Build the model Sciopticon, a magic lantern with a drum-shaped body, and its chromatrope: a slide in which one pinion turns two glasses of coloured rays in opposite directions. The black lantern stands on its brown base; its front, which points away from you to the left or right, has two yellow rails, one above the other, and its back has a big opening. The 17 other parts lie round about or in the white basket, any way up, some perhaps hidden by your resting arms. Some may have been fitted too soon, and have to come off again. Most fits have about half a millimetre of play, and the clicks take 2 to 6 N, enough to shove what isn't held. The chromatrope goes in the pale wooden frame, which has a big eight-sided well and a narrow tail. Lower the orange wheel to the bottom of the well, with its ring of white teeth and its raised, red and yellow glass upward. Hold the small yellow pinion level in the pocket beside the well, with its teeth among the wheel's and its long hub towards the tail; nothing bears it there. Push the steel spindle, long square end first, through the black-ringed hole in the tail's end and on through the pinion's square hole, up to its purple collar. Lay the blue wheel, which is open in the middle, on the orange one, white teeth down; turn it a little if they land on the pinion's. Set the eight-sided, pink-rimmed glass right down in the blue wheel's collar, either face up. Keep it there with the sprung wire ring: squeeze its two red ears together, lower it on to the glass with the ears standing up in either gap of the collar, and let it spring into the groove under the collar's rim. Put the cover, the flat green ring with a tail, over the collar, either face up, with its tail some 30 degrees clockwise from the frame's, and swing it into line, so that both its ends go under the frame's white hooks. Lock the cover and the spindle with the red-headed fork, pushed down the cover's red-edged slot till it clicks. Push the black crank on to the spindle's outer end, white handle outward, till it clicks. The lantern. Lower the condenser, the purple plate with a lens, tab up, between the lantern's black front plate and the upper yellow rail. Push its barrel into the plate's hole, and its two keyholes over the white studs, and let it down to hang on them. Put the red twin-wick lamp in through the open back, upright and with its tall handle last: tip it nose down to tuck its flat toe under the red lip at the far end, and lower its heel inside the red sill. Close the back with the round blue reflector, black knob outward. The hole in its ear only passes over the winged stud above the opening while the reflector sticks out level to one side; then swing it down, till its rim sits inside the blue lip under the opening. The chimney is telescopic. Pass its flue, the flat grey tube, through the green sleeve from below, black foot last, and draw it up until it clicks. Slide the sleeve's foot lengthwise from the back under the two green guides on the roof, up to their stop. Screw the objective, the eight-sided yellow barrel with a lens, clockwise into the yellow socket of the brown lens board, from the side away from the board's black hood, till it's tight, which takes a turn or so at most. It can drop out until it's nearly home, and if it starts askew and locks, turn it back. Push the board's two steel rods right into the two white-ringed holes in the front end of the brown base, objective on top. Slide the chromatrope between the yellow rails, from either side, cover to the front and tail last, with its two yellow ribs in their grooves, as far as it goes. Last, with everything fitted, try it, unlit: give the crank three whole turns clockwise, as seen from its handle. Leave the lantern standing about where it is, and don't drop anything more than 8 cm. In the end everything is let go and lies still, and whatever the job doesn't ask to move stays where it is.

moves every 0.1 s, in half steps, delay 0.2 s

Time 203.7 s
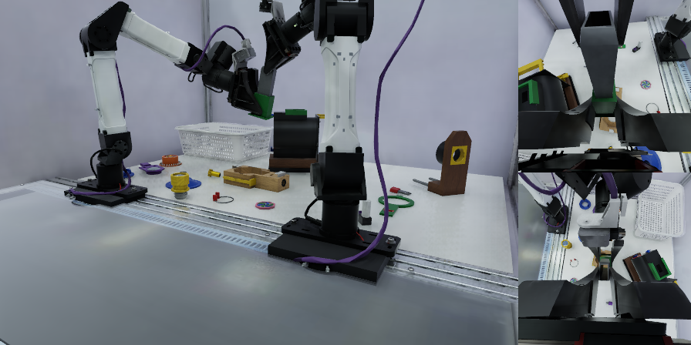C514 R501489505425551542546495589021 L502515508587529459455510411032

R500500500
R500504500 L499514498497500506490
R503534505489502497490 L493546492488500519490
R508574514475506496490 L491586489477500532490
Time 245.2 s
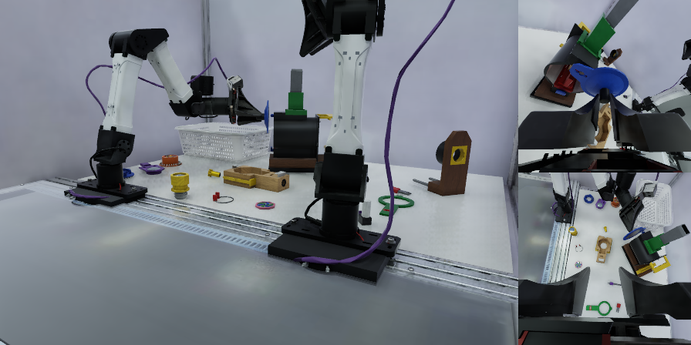C514 R524479486424548544546491588060 L499522542600501497499429429020

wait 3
L503500501
L505502501500502500490
L505502501
L510500501
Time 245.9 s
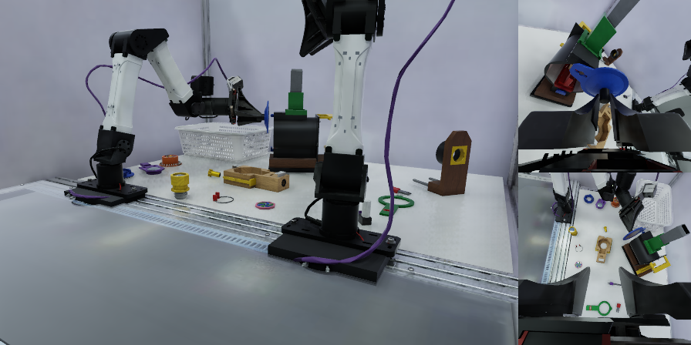C514 R524479486424548544546491588060 L499523542600501497499429430020

L511498498502504499490
L513498499
L513498499
L515500498
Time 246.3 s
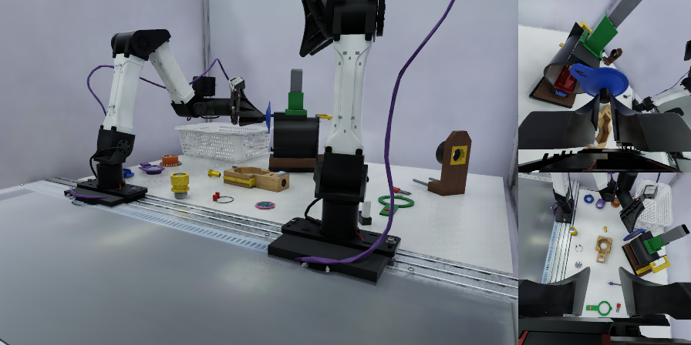C514 R524479486424548544546491588060 L501523542600501496498429430020

L512502500500498500490
L507502500
L503502501
hold
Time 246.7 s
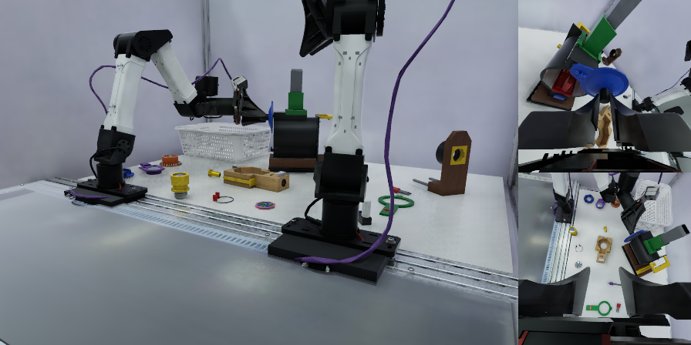C514 R524479486424548544546491588060 L503523542600501495498429430020

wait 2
L500508500513500499490
L500514500530500499490
L500520500543500498490
L500524500554498496490
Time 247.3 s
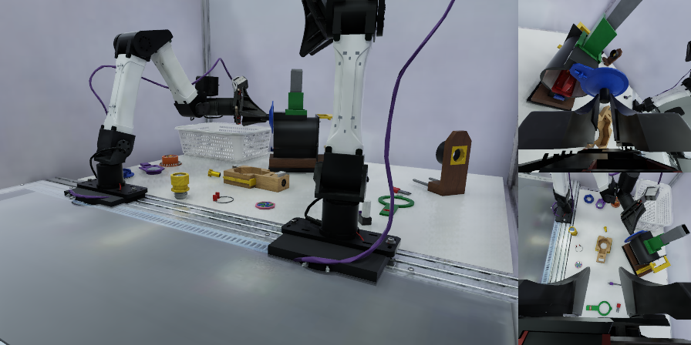C514 R524479486424548544546491588060 L503523542600501496498430429020

L499528503560498495490
L500530504562498496490
L500530504564496495490
L500530507564496495490
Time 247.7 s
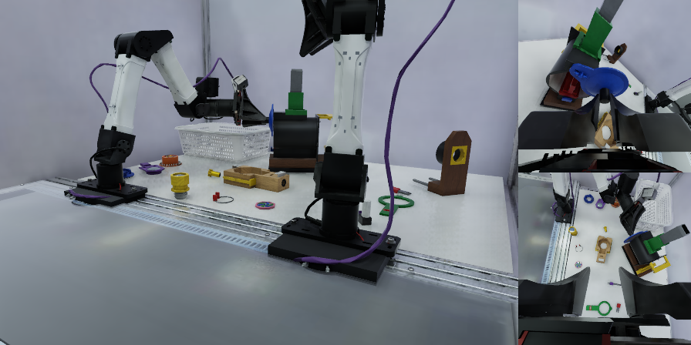C514 R524479486424548544546491588060 L503525542600501495496442418020

L501528509566496494490
L500528512566496494490
L501528513565496496490
L501526513565496496490
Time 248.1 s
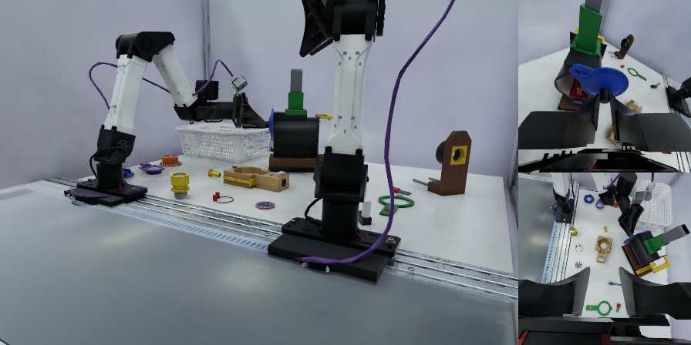C514 R524479486424548544546491588060 L503528543600501494495465406020

L500524516564496495490
L499524517564494495490
L498522520564494495490
L497520523564494495490
